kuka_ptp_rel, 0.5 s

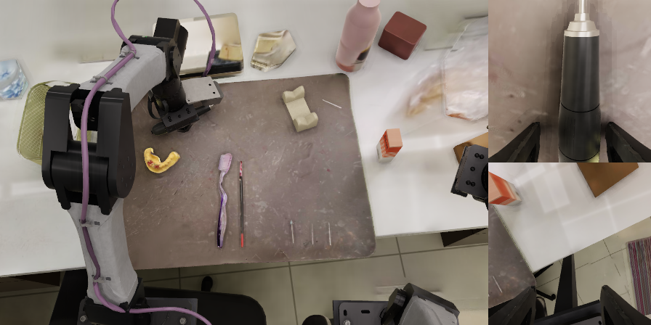R joints -25 66 66 -76 -1 -5, 199 -318 214, 23 -8 -97, -34 -94 0, 46. L joints -7 125 88 -51 0 57, 405 180 18, 2 0 -100, -90 -44 -2, 47. Camera -3 -5 861, 34 5 -94, 2 -100 -5

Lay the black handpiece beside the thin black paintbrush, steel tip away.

R: GRIP(45.7)
L: PTP_REL {A1 -0.06, A2 -1.27, A3 0.75, A4 -0.64, A5 0.03, A6 0.12}
L: GRIP(3.6)
